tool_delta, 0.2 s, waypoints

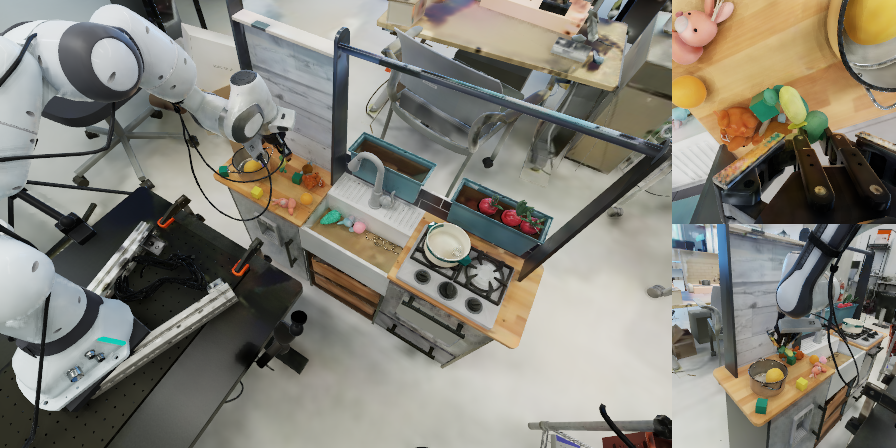R -169 844 793, 18 98 12, -57 1 82, 18. Camera 926, 0 85 53, 100 0 0

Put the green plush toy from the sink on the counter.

R501510524500503502482
